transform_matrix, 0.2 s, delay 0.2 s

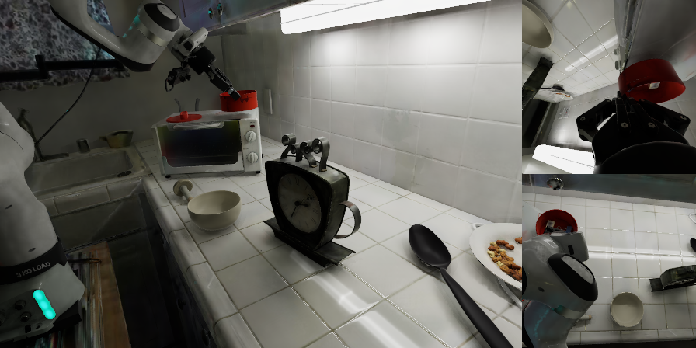R 580 162 273, 53 -34 -77, 55 83 1, 6. Camera 170 -694 381, 45 81 -37, 86 -51 -8
matrix: -0.641 0.552 0.534 0.580 0.431 0.834 -0.344 0.162 -0.635 0.010 -0.772 0.273; gripper: 0.006

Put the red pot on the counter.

matrix: -0.582 0.664 0.468 0.569 0.515 0.747 -0.420 0.053 -0.629 -0.004 -0.777 0.281; gripper: 0.000
